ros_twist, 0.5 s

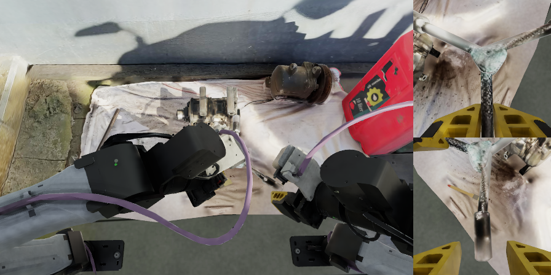R 117 -147 218, 38 50 -78, 80 -60 1, 37. L 156 -22 204, 27 -52 -81, -88 -47 0, 9. Camera 10 2 710, 40 -1 -92, -2 -100 0

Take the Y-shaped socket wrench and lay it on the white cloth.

right_twist: {linear: {x: 0.017, y: 0.024, z: -0.031}, angular: {x: 0.00, y: 0.00, z: 0.00}}
right_gripper: {position: 0.036}
left_twist: {linear: {x: 0.000, y: 0.000, z: 0.000}, angular: {x: 0.00, y: 0.00, z: 0.00}}
left_gripper: {position: 0.000}
